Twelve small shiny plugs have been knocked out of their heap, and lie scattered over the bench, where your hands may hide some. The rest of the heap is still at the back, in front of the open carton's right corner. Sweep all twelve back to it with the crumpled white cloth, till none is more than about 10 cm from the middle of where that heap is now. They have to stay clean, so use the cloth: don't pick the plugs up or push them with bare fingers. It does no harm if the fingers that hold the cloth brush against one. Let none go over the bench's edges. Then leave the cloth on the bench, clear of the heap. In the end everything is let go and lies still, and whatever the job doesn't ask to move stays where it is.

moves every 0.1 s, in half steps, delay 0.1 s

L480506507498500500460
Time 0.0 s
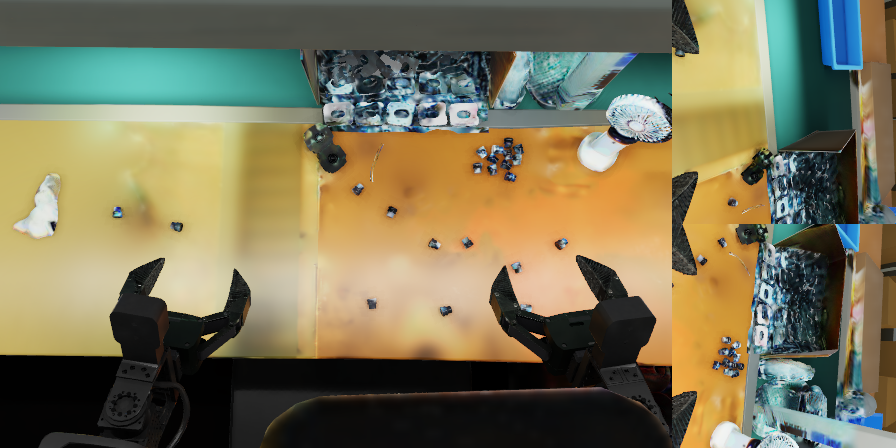C579 R565692278488557581599500514095e579621146 L456697277512559580599499485095e441623148

L461510513496498500460
L424518527494496502465e442524532
L400528537490496503481e421530545
L377532546490496507495
L373530550490494505500
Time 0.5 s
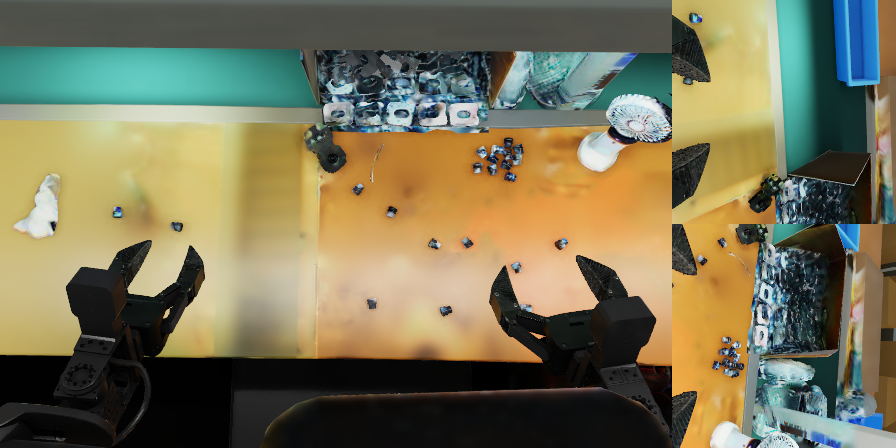C579 R565692278488557581599500514095e579621146 L437703283510565575599498488055e430628155

L371534549488492505500
L373534550488492505500e437528572
L375538550488494503500e435522576
L373540548488494503500
L377546546488492503500
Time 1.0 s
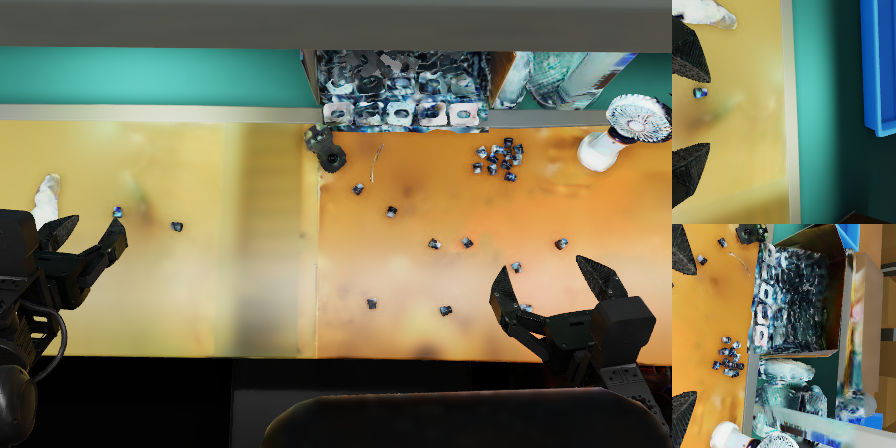C579 R565692278488557581599500514095e579621146 L406714293505574567600499494055e417636174

L381550546486492503500
L387558546484492501500
L391564545484492501500
L406574538486492501500
L420580535486492501500
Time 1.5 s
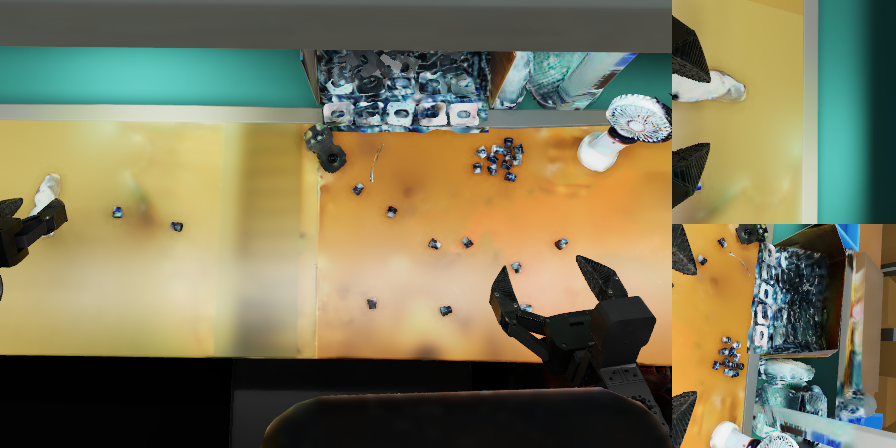C579 R565692278488557581599500514095e579621146 L377731303500583556600500501055e407639196

L455570521490494501500
L479550517496498500500
L496530506
L502510502
hold
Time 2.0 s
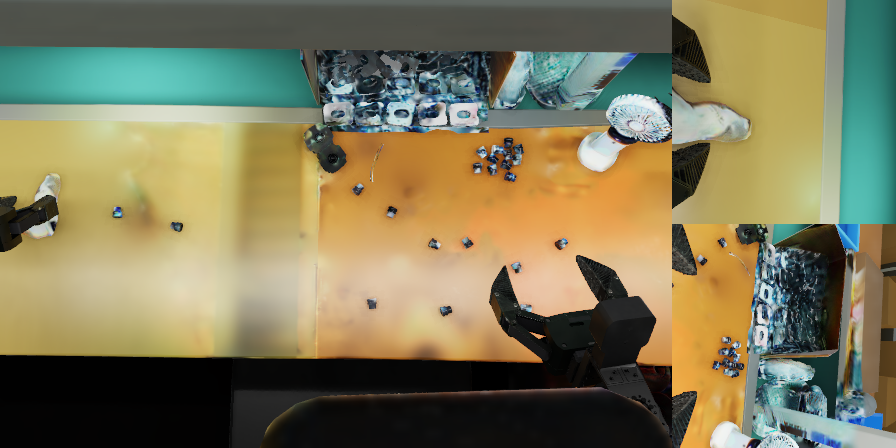C579 R565692278488557581599500514095e579621146 L371742306499586552600500503055e407640210

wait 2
L506504498
L510508495
L509510491
L509510491
L506512496
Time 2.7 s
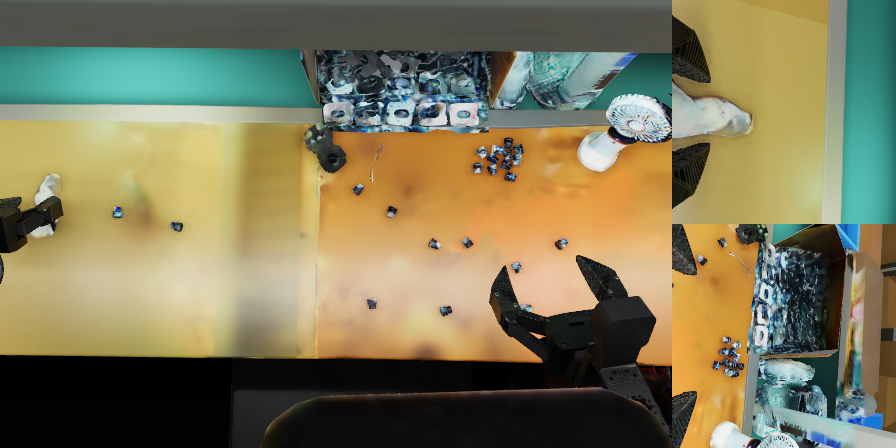C579 R565692278488557581599500514095e579621146 L373743305499586552600500503055e407641210

L502514496
L500512498
L502512500
L502512502
L502510500
